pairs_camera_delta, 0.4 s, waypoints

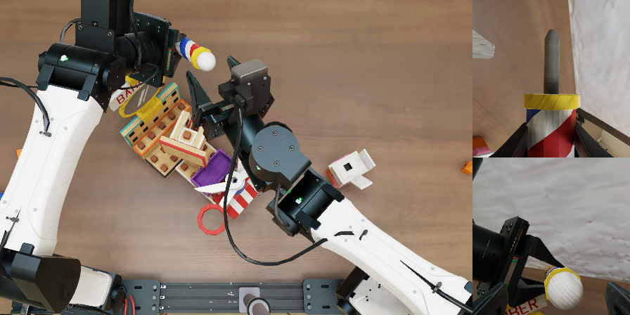R -35 -128 603, -47 -86 22, 86 -38 35, 70. L -100 -194 688, 44 -35 83, 19 -86 -47, 30. Camera 896, 1 -29 -96

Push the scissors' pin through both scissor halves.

R: position x=+0 y=+0 z=+0 rotation rx=+0.1 ry=+0.1 rz=+0.0 grip=+1 | L: position x=+1 y=-20 z=-27 rotation rx=+7.1 ry=+0.5 rz=-0.6 grip=-15
